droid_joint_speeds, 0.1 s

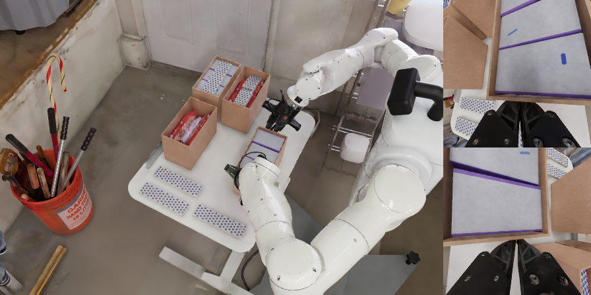R joints -39 -32 24 -126 -2 55 52, 382 -82 101, 35 29 -89, 93 -1 36, 0. L joints -8 -22 31 -124 -34 32 -22, 378 133 103, 34 -37 -86, -93 -3 -36, 0. Camera 144 737 1211, 26 -51 -82, -89 -45 0

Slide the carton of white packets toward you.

[-0.02, 0.19, 0.07, -0.03, 0.10, -0.18, 0.01, 1.00, -0.08, 0.17, 0.04, -0.01, 0.06, -0.11, -0.15, 1.00]
